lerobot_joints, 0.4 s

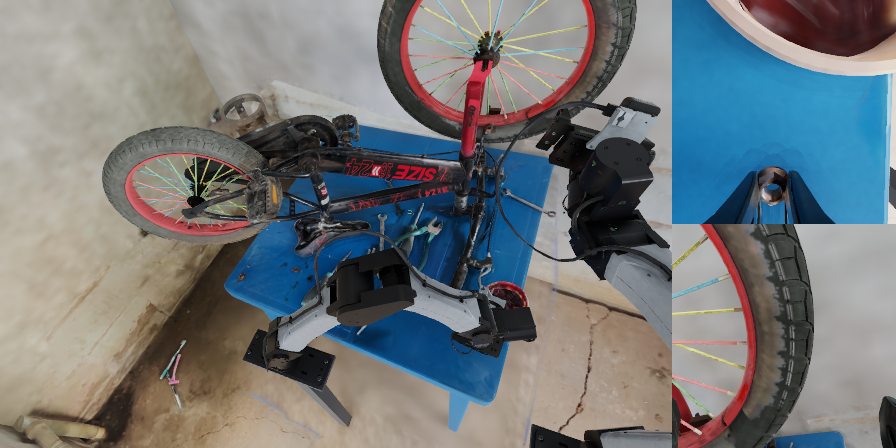R joints 25 82 68 18 24 13, 451 -177 491, 100 2 5, 3 -97 -26, 97. L joints -68 133 85 -31 -13 -59, 205 -90 31, 27 -6 -96, -14 -99 2, 15. Camera -149 -37 960, 50 35 -79, 36 -92 -18
{"right_j1.pos": 25.0, "right_j2.pos": 82.5, "right_j3.pos": 67.8, "right_j4.pos": 18.0, "right_j5.pos": 23.7, "right_j6.pos": 13.4, "right_grip.pos": 99, "left_j1.pos": -67.7, "left_j2.pos": 133.5, "left_j3.pos": 84.6, "left_j4.pos": -31.4, "left_j5.pos": -13.4, "left_j6.pos": -58.7, "left_grip.pos": 15}

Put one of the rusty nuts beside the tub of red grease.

{"right_j1.pos": 25.0, "right_j2.pos": 82.5, "right_j3.pos": 67.8, "right_j4.pos": 18.0, "right_j5.pos": 23.7, "right_j6.pos": 13.4, "right_grip.pos": 100, "left_j1.pos": -67.8, "left_j2.pos": 135.6, "left_j3.pos": 84.9, "left_j4.pos": -31.6, "left_j5.pos": -12.8, "left_j6.pos": -57.7, "left_grip.pos": 0}
